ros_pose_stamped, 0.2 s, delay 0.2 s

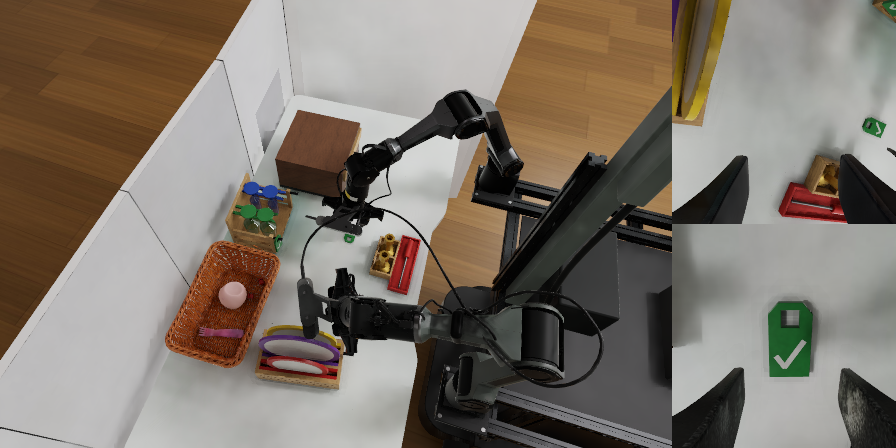R 351 -54 61, 1 1 -100, 100 0 1, 48. L 300 244 211, 29 -35 -89, 38 -81 44, 48. Camera 206 568 1107, 15 -50 -85, -96 -29 0
right_pose: {position: {x: 0.3514, y: -0.0535, z: 0.0608}, orientation: {x: 0.708, y: 0.706, z: 0.007, w: 0.001}}
right_gripper: {position: 0.0477}
left_pose: {position: {x: 0.3000, y: 0.2438, z: 0.2109}, orientation: {x: 0.946, y: 0.223, z: 0.106, w: 0.209}}
left_gripper: {position: 0.0480}

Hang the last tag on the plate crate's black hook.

right_pose: {position: {x: 0.3451, y: -0.0760, z: 0.0818}, orientation: {x: 0.738, y: 0.674, z: 0.018, w: 0.005}}
right_gripper: {position: 0.0483}
left_pose: {position: {x: 0.3207, y: 0.1884, z: 0.1936}, orientation: {x: 0.910, y: 0.319, z: 0.026, w: 0.262}}
left_gripper: {position: 0.0485}
